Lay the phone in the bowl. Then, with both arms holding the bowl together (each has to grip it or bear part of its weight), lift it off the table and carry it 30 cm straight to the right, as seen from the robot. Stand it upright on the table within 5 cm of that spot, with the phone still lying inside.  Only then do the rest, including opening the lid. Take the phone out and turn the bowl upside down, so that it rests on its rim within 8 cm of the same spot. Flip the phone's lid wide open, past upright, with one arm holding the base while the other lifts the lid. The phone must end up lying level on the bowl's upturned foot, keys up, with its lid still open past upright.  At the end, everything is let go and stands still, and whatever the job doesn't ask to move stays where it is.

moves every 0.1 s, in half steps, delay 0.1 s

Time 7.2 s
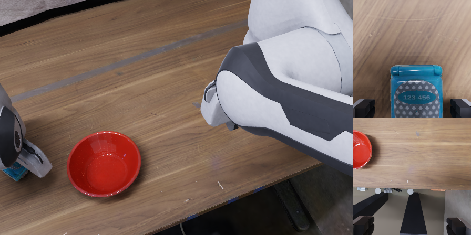C557 R534653346500600496591502540077e581564244 L411722359500600498417501556079e433588282

L498516510
L498514510
L500514511
L500514509
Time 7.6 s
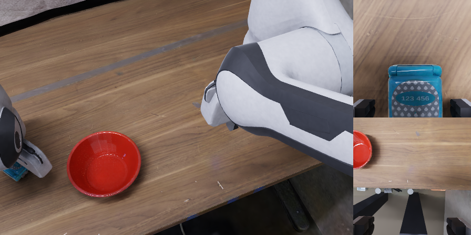C557 R534653346500600496591502540077e581564244 L411723359500600499417500556079e433588282

L502512505
L501506503
hold
hold
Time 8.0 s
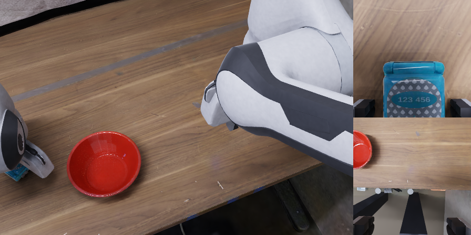C557 R534653346500600496591502540077e581564244 L411725360500600500417500555079e433590284

L498496499
hold
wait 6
L501498498499500497495
L501498498499500497495
